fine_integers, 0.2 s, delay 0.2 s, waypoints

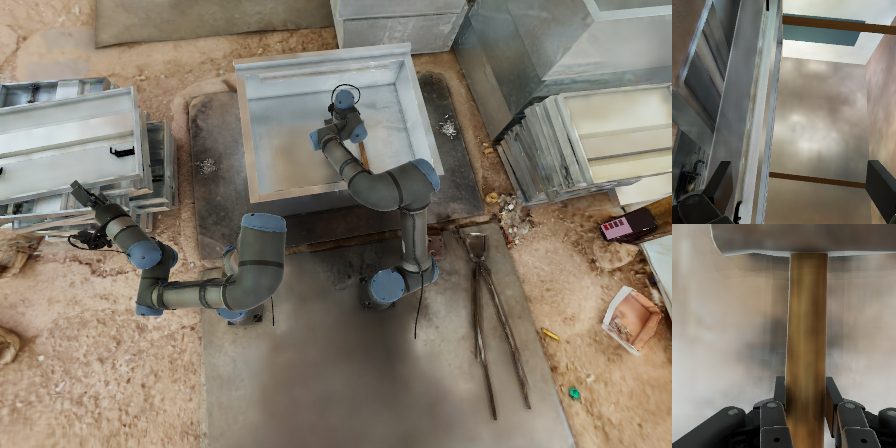R 709 -190 76, 5 1 -100, 7 -100 -1, 27. L 357 637 468, 76 65 -6, -2 12 99, 88. Camera -110 -13 1374, 30 -9 -95, -11 -99 5
70870,-18966,7638,-31290,-1137,-754,2682,35709,63687,46765,7105,17833,15954,8753

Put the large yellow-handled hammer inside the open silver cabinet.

70875,-18969,6429,-31296,-1141,-774,2,35707,63740,46736,7036,17817,15928,8759
